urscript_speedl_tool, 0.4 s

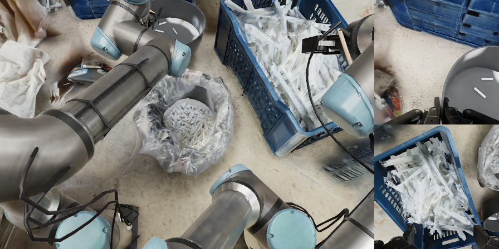R 293 565 362, -2 89 46, -100 -2 0, 88. L -168 828 586, -16 95 27, 89 2 45, 6. Camera 978, -1 95 32, 100 1 0

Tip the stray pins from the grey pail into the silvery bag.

speedl(in_tool([0.000, 0.000, 0.000, 0.00, 0.00, 0.00]), a=5) # right
rq_move(0) # right
speedl(in_tool([-0.001, 0.000, 0.000, 0.00, 0.00, 0.00]), a=5) # left
rq_move(255) # left
